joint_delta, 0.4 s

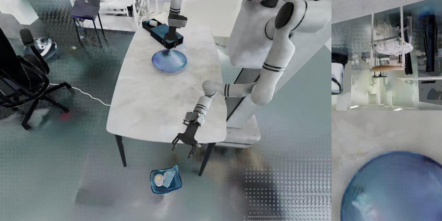R joints 83 80 -150 -63 -84 -74 132, 409 -124 144, 8 2 -100, 99 13 8, 63. L joints 0 -115 114 73 62 -82 -294, 294 555 113, 35 92 -18, -93 36 1, 64. Camera 352 754 700, 4 -55 -83, -99 -11 2

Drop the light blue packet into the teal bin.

R500500500500500500500501 L531528550701474389625501
